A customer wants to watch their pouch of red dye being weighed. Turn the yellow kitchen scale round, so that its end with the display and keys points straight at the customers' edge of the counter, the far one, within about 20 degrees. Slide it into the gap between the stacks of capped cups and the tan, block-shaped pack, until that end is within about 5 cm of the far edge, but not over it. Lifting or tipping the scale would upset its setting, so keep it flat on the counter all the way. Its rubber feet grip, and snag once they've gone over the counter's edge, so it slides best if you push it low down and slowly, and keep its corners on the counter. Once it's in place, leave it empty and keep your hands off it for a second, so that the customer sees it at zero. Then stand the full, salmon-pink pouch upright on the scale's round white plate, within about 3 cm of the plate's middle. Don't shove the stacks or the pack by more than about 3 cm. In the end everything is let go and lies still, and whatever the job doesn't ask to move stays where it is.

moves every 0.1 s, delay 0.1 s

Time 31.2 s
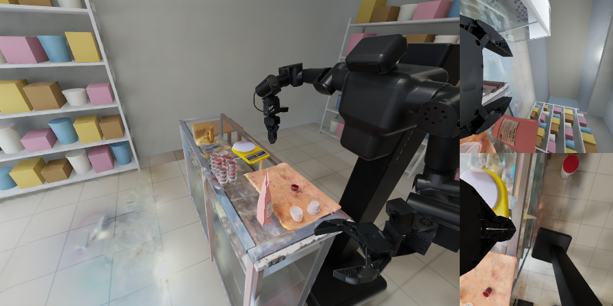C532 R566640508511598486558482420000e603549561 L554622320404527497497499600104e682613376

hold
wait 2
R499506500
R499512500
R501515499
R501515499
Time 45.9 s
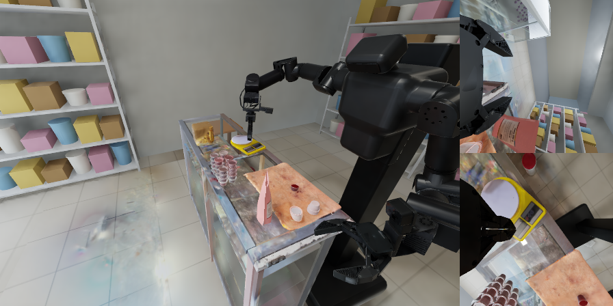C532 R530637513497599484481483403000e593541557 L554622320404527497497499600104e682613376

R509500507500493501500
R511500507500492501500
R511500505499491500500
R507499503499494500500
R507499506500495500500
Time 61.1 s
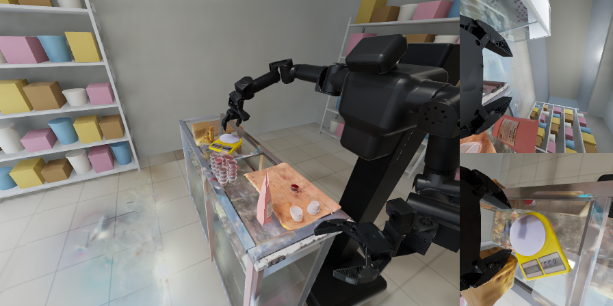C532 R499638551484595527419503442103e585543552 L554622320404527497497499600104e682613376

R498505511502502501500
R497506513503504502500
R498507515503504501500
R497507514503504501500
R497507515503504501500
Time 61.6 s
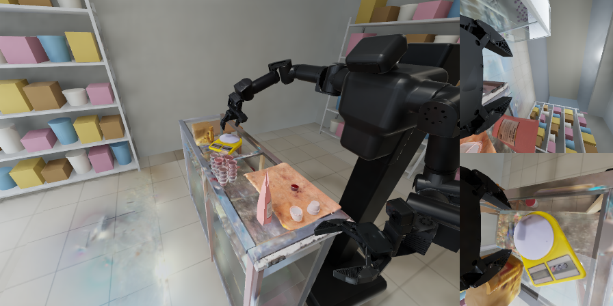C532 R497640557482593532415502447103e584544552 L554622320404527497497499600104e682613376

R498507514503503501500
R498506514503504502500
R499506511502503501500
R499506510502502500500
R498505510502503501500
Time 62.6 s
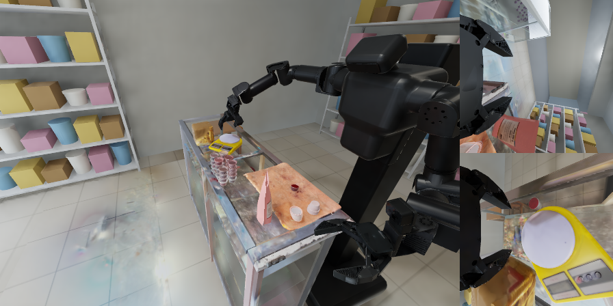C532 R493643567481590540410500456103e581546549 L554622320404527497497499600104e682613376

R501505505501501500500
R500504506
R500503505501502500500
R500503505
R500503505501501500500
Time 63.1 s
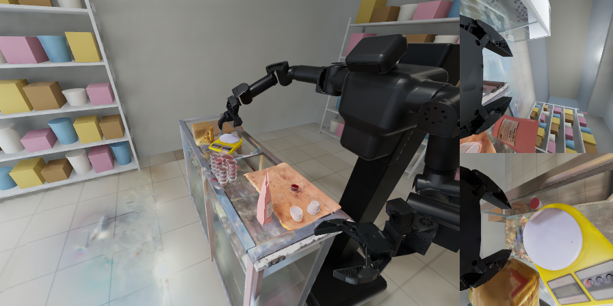C532 R493644569481589542409500458103e580546549 L554622320404527497497499600104e682613376

R501503506501501500500
R501504505501502500500
R500503505
R500503505501501500500
R500503505502501500500
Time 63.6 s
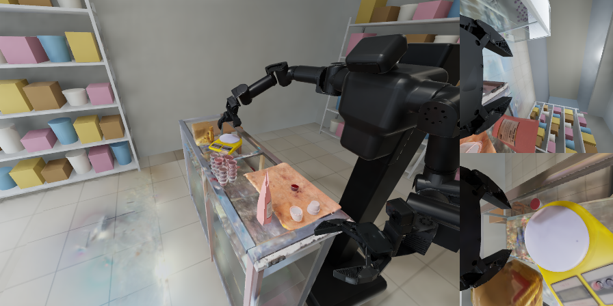C532 R492645571481588543408500460103e579547548 L554622320404527497497499600104e682613376

R500504505
R501503504501501500500
R502502503
R502502501
R502502500
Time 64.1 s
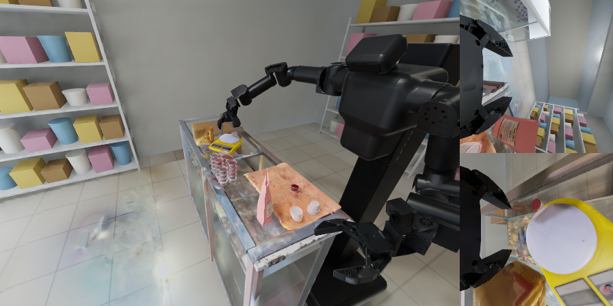C532 R491645573481587545408500462103e579547547 L554622320404527497497499600104e682613376

R502502501
hold
hold
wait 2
R498505498
R496511496
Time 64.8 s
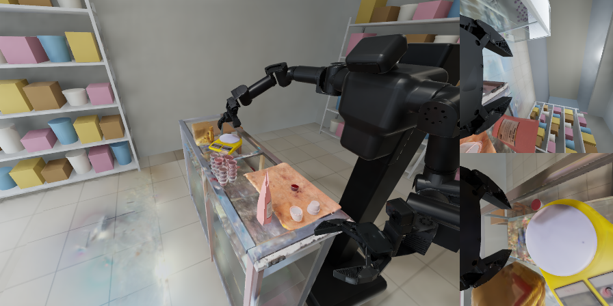C532 R492646573482588545408500462103e578547547 L554622320404527497497499600104e682613376

R495513497
R495513498
R496513498
R496514498
R497509500
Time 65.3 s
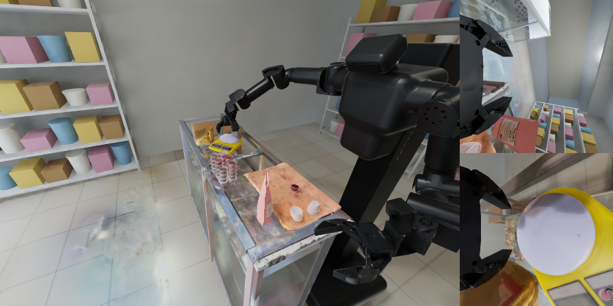C532 R489653570481588544408500461103e574550542 L554622320404527497497499600104e682613376

R498509499
R497511498
R496514497
R498509499
R501506497499500500500
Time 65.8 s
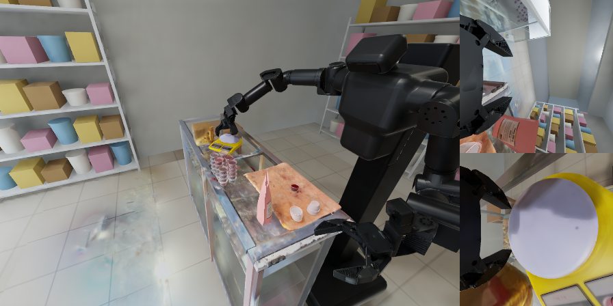C532 R487659569482588545408500461103e571554538 L554622320404527497497499600104e682613376

R502506494
R505505492497501499500
R508503488495502498500
R506501492497501499500
R507500493497502499500
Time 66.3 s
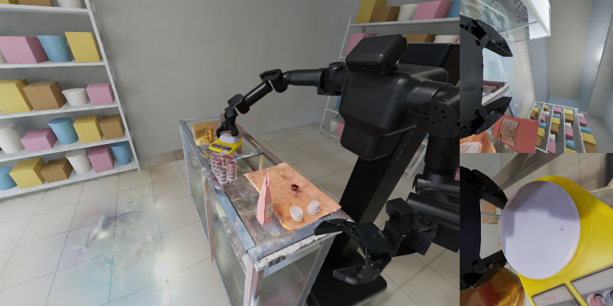C532 R490661565484590541407500463103e572554539 L554622320404527497497499600104e682613376

R509499492496504499500
R511500491496505499500
R507500493497503499500
R508500492497503499500
R510501489496505499500
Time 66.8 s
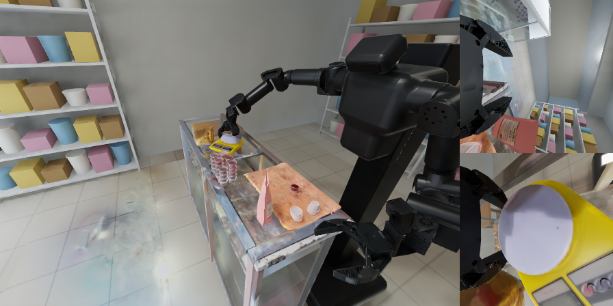C532 R495661563488592537405500470103e574553541 L554622320404527497497499600104e682613376

R512501488495505498500
R509501491496503499500
R508501490496503499500
R510502487496505499500
R512502486495506498500
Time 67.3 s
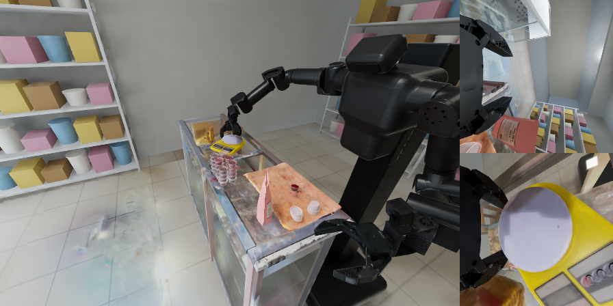C532 R499661560492594533402499478104e575552543 L554622320404527497497499600104e682613376

R508502488496503499500
R508501489497503499500
R510502486496505499500
R511502484495506499500
R508501488496503499500
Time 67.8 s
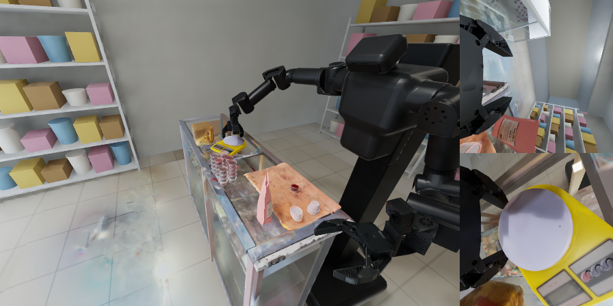C532 R503662555496596527401499488104e577551545 L554622320404527497497499600104e682613376

R507501488496503499500
R508501486495506499500
R509501484495506499500
R506501488497503500500
R505501487496504500500
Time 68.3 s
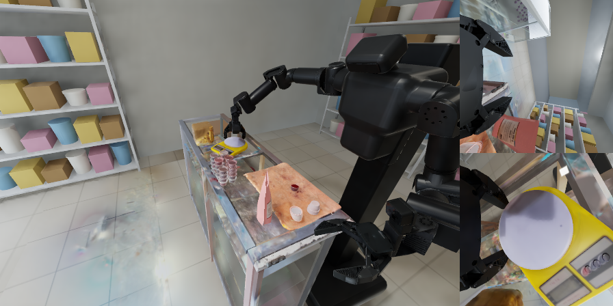C532 R507662550499598521400499497104e579551546 L554622320404527497497499600104e682613376

R506501485495506500500
R506501485496505500500
R504500486496504500500
R503500486496504500500
R502500487497504500500
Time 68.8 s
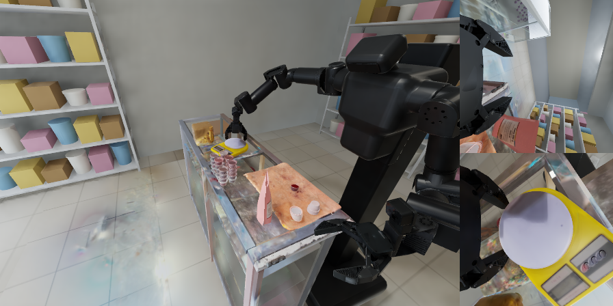C532 R510662545501599515400500507104e579551547 L554622320404527497497499600104e682613376

R501500489497504500500
R501500489497503501500
R500500489497503501500
R501499489497503500500
R500499491
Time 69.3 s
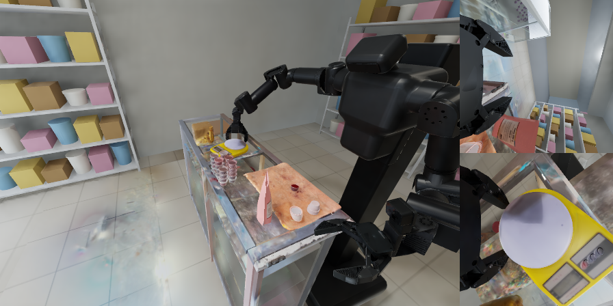C532 R511663542502599511401500515104e580551547 L554622320404527497497499600104e682613376

R499500491498501501500
R499500491498502501500
R499499490498502500500
R499499491498501500500
R498499491498501501500
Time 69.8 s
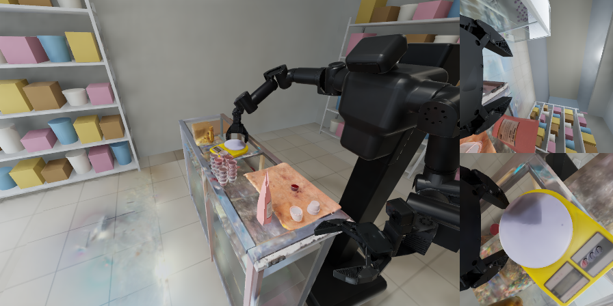C532 R512663539502600509402500519104e580551547 L554622320404527497497499600104e682613376

R499499491498502501500
R499499491498502501500
R498499492498502501500
R499499492498502500500
R499499492498502500500
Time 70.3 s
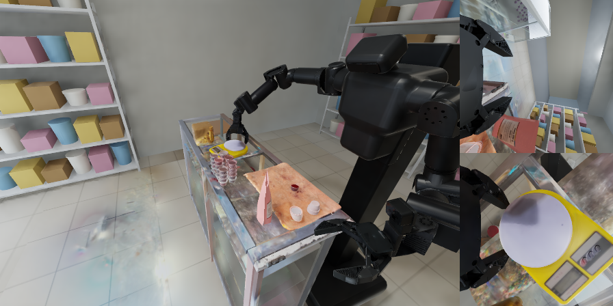C532 R512663537501600506403500523104e580551547 L554622320404527497497499600104e682613376

R498499492
R498499494
R498499494
R498499495
R498499495
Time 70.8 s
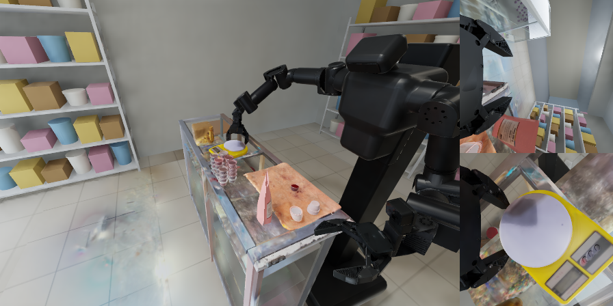C532 R512663536502600506403500525104e579551547 L554622320404527497497499600104e682613376

R498499495
R498499495
R498499495
R498499495
R496499489497502502500
R495498483495504502500
R495497483496504502500
R494498483496505502500
R493498482496505502500
R493498484496505502500
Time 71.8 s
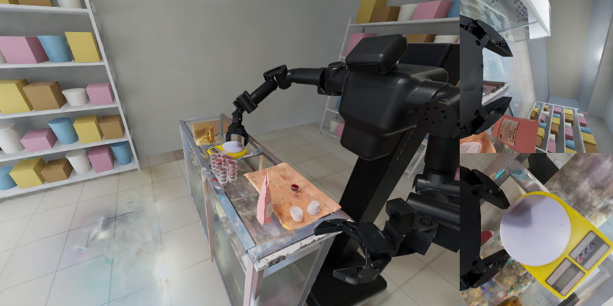C532 R511663530499600499406500533104e579551547 L554622320404527497497499600104e682613376

R493498484496505502500
R493498484496506502500
R492498485496506502500
R491498486496505502500
R490498486496506502500
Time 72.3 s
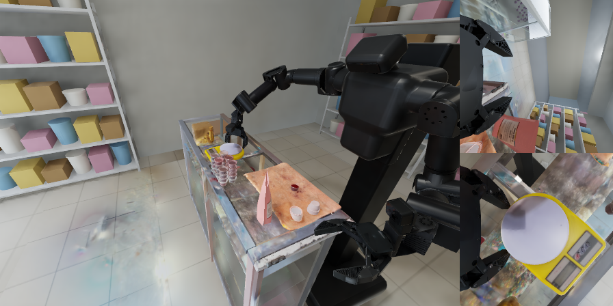C532 R508663522496600492410500544104e577552545 L554622320404527497497499600104e682613376

R490498487496506502500
R490497487497504502500
R490498487498504502500
R490498486498503502500
R492497492
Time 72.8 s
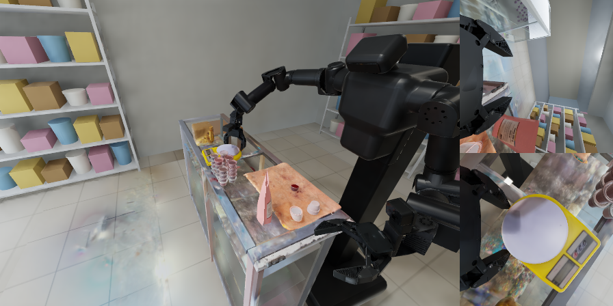C532 R505663516494599488414500551104e576552544 L554622320404527497497499600104e682613376

R496498496
R500492503
R503486509
R504466511
R504449510
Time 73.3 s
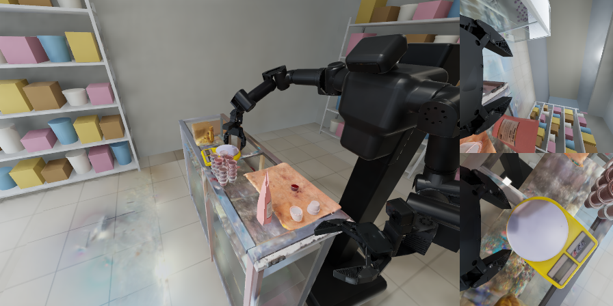C532 R507657518494599488414501552104e578550546 L554622320404527497497499600104e682613376

R499440497
R498439488
R500442475
R501445469
R500467478
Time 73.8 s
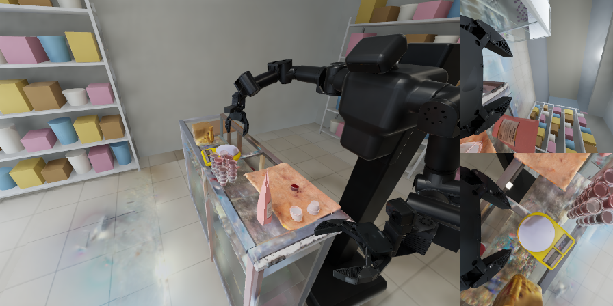C532 R509632514494599488415501552104e582543550 L554622320404527497497499600104e682613376

R497486490
R500498500
hold
hold
R499499494499499501500e500500500
R497499477497496503500e497501498
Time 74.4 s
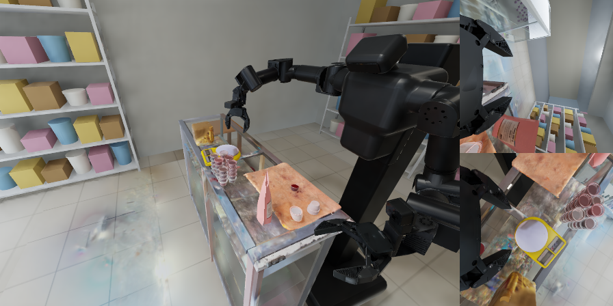C532 R508626509492599487414500551104e581542549 L554622320404527497497499600104e682613376

R495498453494492506500e493502495
R498497430491488507500e489503491
R502494412488486508500e486504489
R509489399485485509500e485505486
R519482391483486509500e484506485
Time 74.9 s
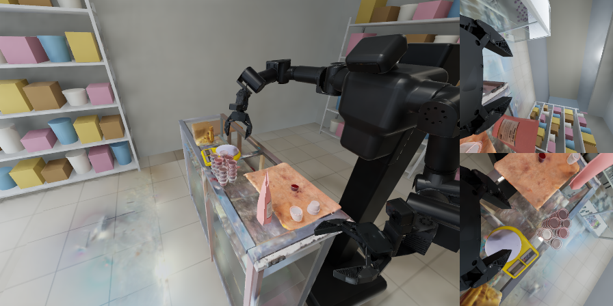C532 R508624477484594470407496537104e577543546 L554622320404527497497499600104e682613376

R528476391482488508500e484507484
R536470394481490506500e485508483
R542467404480492504500e486509484
R544465417482494502500e488509485
R543467433485496500500e489508485
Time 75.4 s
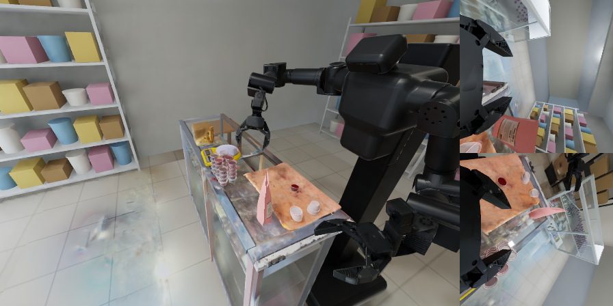C532 R526608421482574436403496522104e569547538 L554622320404527497497499600104e682613376

R538470447487498499500e491507488
R529478463490499499500e494506491
R517487479494499499500e497504495
R507495492e498501498
R501498498
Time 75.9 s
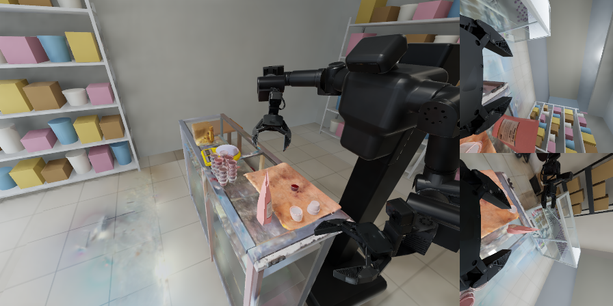C532 R538599405485565425402501520104e566549533 L554622320404527497497499600104e682613376

hold
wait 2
R499503495500500501492
R498507491500500501492
R498510489500500500494
R497512489
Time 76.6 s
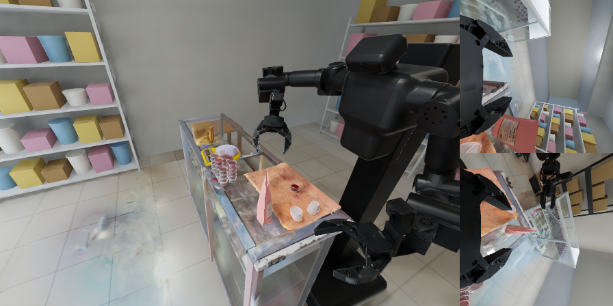C532 R539600402484564425402500520098e565550531 L554622320404527497497499600104e682613376

R497512489
R497511489
R498507494
R498507494500500500493
R496509491500501500493
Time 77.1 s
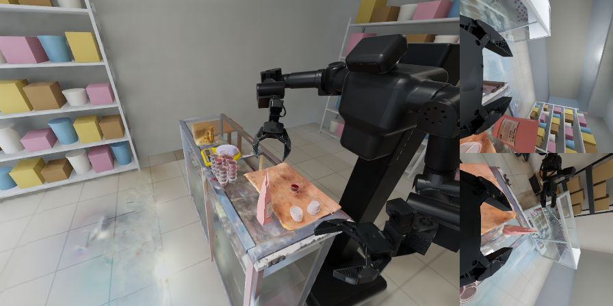C532 R537604397484564425402499520095e562553526 L554622320404527497497499600104e682613376

R497512489501501499494
R498512489
R497511490
R497512490
R497508494
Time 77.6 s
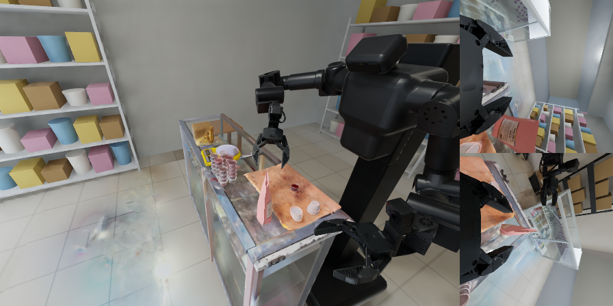C532 R537609392484564425402500520089e561555522 L554622320404527497497499600104e682613376

R498508494500500500492
R497509491500500500492
R498511489500500500494
R497511489
R497512490
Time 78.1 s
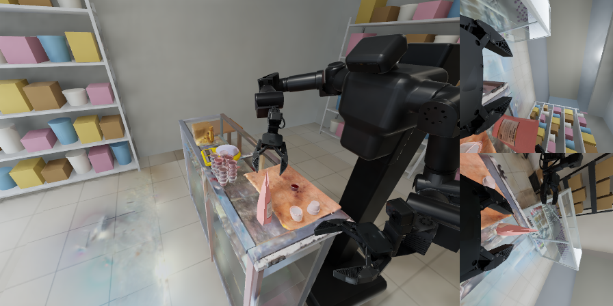C532 R536613387484564425402499520082e559558517 L554622320404527497497499600104e682613376

R497512490
R499508494
R499507493500500500487
R497509491500500500487
R497512489500500499489
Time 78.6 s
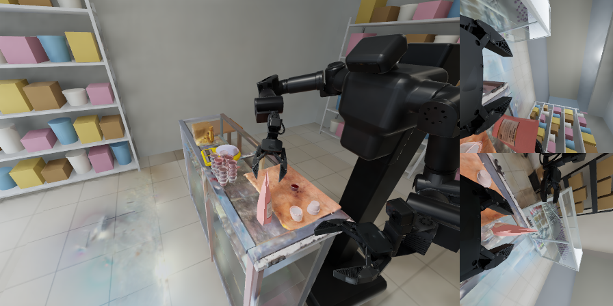C532 R535617383484564425402499520076e558560513 L554622320404527497497499600104e682613376

R497512489
R497510491
R498510491
R497510490
R498509492
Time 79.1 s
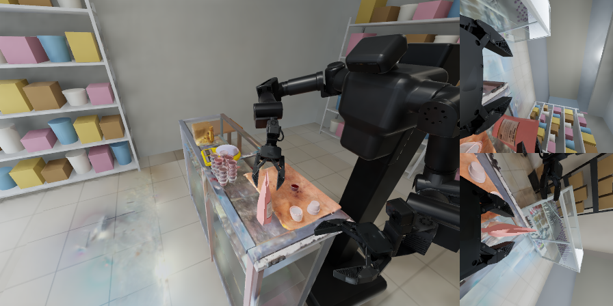C532 R534621377484564425402500520069e557563508 L554622320404527497497499600104e682613376

R499505496500501500460
R499503499500501500460
R500502500500500500460
R500501500500500500460
R500501500501500500467
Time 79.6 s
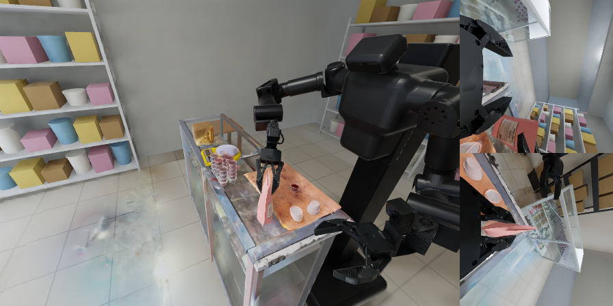C532 R533623376484564425402500521033e557564506 L554622320404527497497499600104e682613376

R500501500501500500468
R500501501500500500468
R500494501
R500488501
R500473500
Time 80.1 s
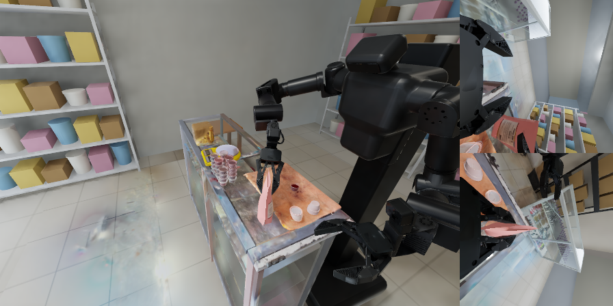C532 R534623376484565425402500521033e557563506 L554622320404527497497499600104e682613376

R497459498
R496446498
R498443501
R499439503
R499438505
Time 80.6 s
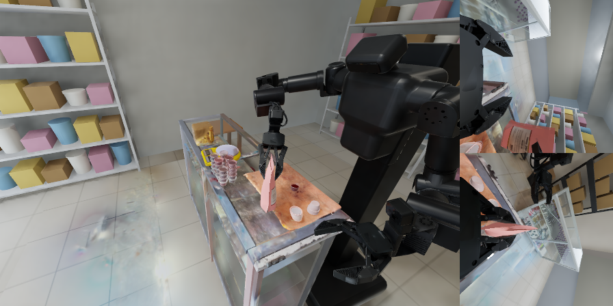C532 R535602378485566426402502521033e555554507 L554622320404527497497499600104e682613376

R498438506
R499438506
R498459503
R497481499
R498496500
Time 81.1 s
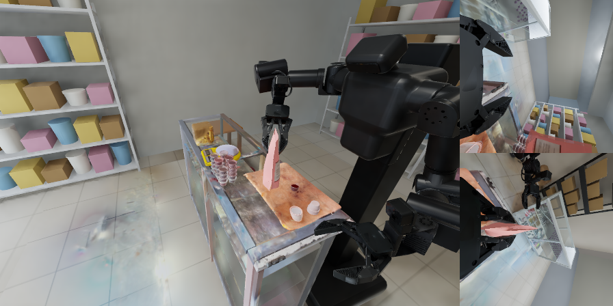C532 R535581380485564425402500521033e554544509 L554622320404527497497499600104e682613376

R499497500
R499497499
R499497499
R499497500
R499497500
R500497499
R500498499
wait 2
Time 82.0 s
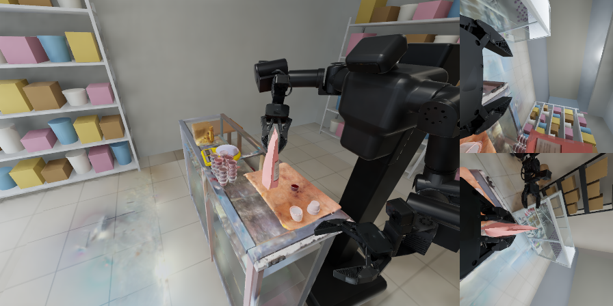C532 R535581381484564425402500521033e555544510 L554622320404527497497499600104e682613376

hold
R497500502e500500502
R488499507499501499490e502500508
R473499517497504498490e505501517
R458498527495506498490e509502526
R449500539495507497490e512502533
R444501551495508497490e516501537
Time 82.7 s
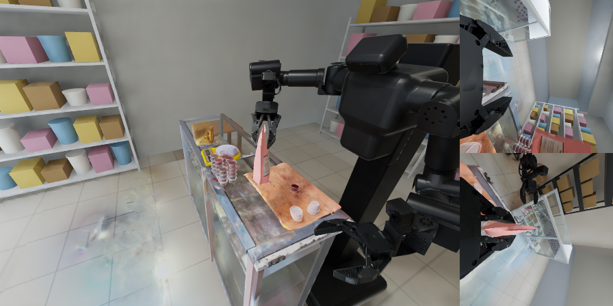C532 R524579388483560422403503524033e557544517 L554622320404527497497499600104e682613376

R441501563495508499490e521501541
R443502575496507500490e525500543
R448503585497507500490e529499543
R454504594499506501490e533498542
R464506601501505501490e536496540
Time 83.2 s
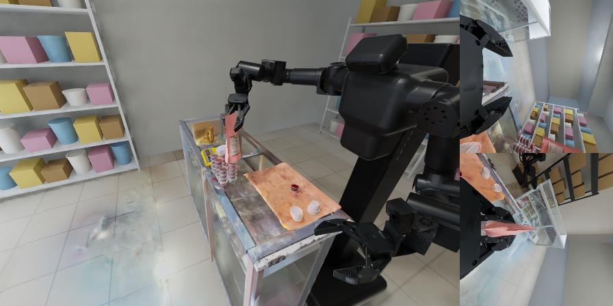C532 R498578423475554420406505533033e569543537 L554622320404527497497499600104e682613376

R475506604502505501490e538494537
R486508603504504501490e539493533
R497509599505503500490e538493528
R505509591506502499490e536493523
R511508581506502499490e532493518
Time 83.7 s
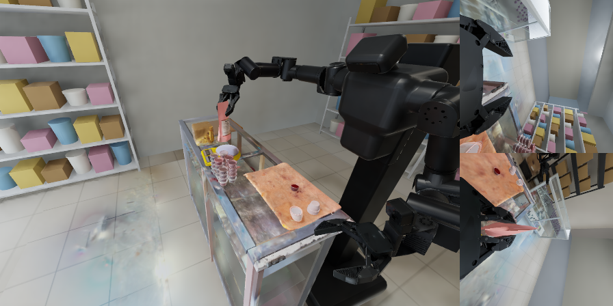C532 R490580473471558424407501536033e587540553 L554622320404527497497499600104e682613376

R513506566505502499490e527494514
R512504549504501498490e520495509
R507504529503501498490e511497505
R502502512e504498502
R501501503
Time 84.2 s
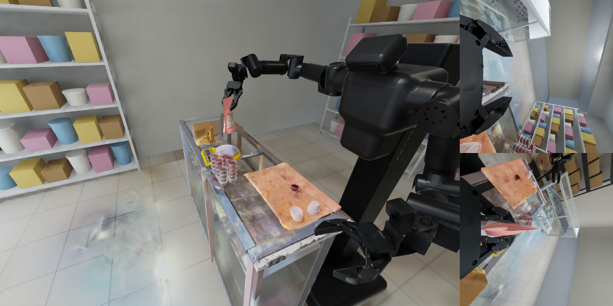C532 R495582498471564429407500537033e598538559 L554622320404527497497499600104e682613376

hold
hold
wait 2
R500507501
R499513500
R499517501
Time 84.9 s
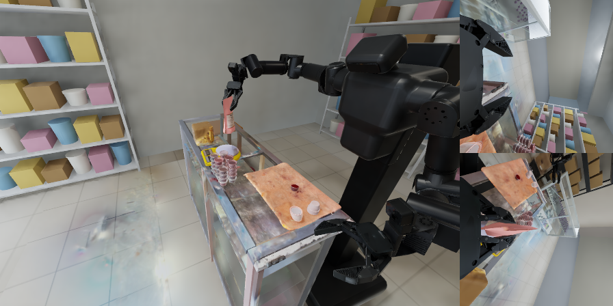C532 R495584498471564429407500537033e598538559 L554622320404527497497499600104e682613376

R499517501
R499517500
R499517500
R500516501
R499516500
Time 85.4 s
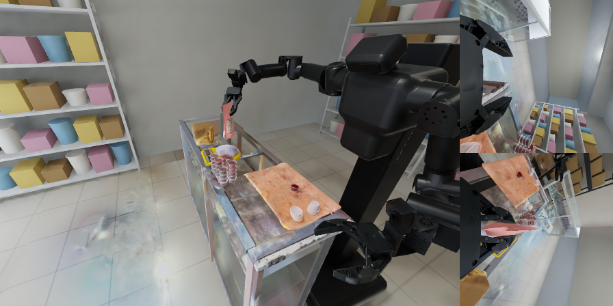C532 R495591498471564429407500537033e597539559 L554622320404527497497499600104e682613376

R499517500
R499517500
R499517501
R499517500
R500517500
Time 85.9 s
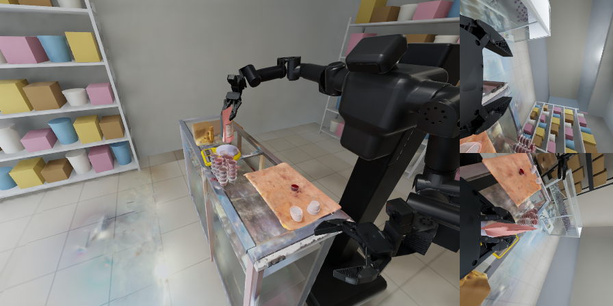C532 R494598498471564429407500537033e596540558 L554622320404527497497499600104e682613376

R500515500
R500514501
R499513500
R499512500
R500511500
